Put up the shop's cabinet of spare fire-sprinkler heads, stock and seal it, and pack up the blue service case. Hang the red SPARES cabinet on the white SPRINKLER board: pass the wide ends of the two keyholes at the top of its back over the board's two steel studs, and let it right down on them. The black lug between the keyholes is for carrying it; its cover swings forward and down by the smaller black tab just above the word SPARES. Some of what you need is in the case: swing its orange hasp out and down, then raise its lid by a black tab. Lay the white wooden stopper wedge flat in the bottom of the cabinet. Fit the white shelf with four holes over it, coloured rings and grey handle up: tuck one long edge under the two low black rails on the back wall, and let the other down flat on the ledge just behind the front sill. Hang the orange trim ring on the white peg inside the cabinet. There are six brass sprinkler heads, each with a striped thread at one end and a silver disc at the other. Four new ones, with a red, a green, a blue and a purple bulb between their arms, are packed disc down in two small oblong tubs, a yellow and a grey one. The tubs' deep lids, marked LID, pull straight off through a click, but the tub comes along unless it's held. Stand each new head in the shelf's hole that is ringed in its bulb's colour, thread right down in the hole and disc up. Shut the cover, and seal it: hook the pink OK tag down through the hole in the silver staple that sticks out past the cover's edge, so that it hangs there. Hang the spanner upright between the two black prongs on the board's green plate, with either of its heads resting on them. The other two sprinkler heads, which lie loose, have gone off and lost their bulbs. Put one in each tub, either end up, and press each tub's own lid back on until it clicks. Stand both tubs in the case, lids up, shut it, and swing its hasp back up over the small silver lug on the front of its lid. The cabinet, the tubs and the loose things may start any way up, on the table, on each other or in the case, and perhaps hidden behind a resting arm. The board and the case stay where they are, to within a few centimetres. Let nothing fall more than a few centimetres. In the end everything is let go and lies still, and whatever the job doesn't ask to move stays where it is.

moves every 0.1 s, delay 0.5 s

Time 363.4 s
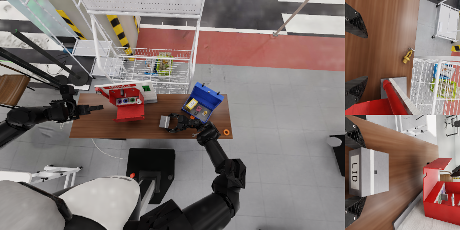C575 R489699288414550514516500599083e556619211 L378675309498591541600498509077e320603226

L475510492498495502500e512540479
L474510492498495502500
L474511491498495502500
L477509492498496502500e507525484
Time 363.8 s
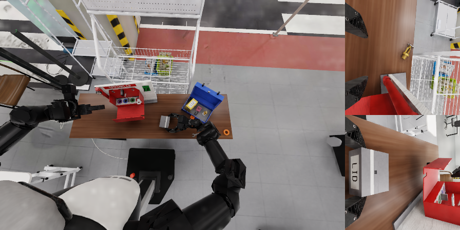C575 R489699288414550514516500599083e556619211 L380675310499591541600498507077e323609226

L481507493498497502500e508525485
L480508493498496502500
L478509493499496502500
L477510492499496502500
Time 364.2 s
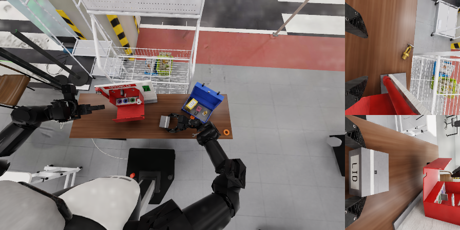C575 R489699288414550514516500599083e556619211 L379675310499591541600498508077e324614225

L485508493498497501500
L489504496
L494501499
L496501499
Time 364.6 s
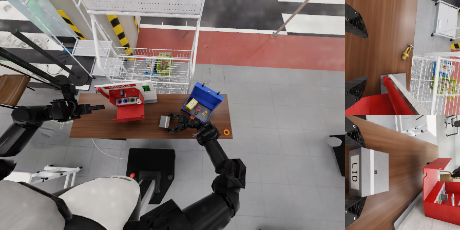C575 R489699288414550514516500599083e556619211 L379675310499591541600498508077e326617224

L498500500
hold
hold
hold
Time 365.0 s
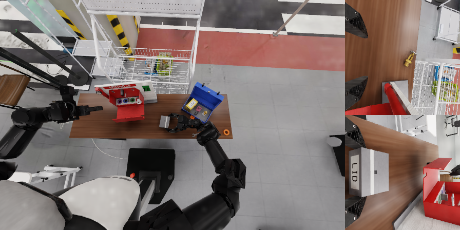C575 R489699288414550514516500599083e556619211 L375677308496592540599499511077e326619222

hold
hold
R500487500 L510498490503504499491
R500474500501500499490 L521497479505507497491
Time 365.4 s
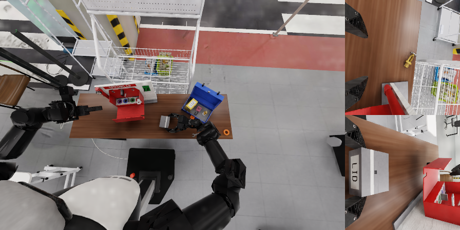C575 R489699288414550514516500599083e556618210 L374677308496592540599499511077e325619220

R499465502 L527496473506509497493
R498476502 L517497483504506498500e490491489
R498485501504495498490 L517497483503506498500e489489490
R498486500507492496490 L521495479505507498500
R498482502508492495490 L528496472505509497500
R499487502505495497490 L517498482503506498500
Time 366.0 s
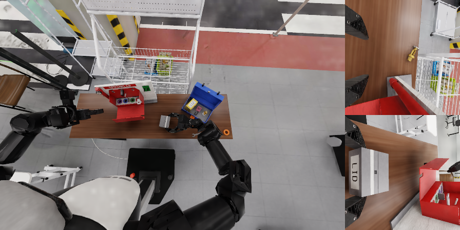C575 R490692288415551514516500599083e559614209 L381676302502589546600496503069e323619216

R499491502505494497490 L517497483504506498500
R499495501507492496490 L522495479506508497500
R498493503509492496490 L528496471505509496500
R497495501505495497490 L516498482503505498500
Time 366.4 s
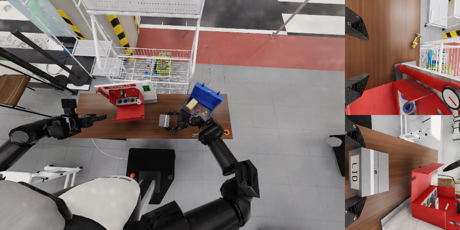C575 R489688288416554511509493599083e561611209 L388675295508586550600493495069e320616211

R497494501505494497490 L518499483503506498500
R499495501507492495490 L524497481506509497500
R498494503508491495490 L530498473506510496500
R497494502505494498490 L518500481502506498500
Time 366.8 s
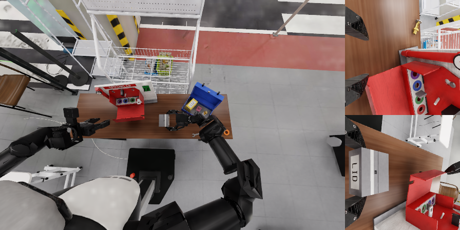C575 R490685288420559508497483598083e562609210 L397673286518581555598490483069e317614205

R497494502506495498490 L521501483502507497500
R499496501508492495490 L528500485507509496500
R497493502508491495490 L532502479505510496500
R497493503508491495490 L534504482505510496500
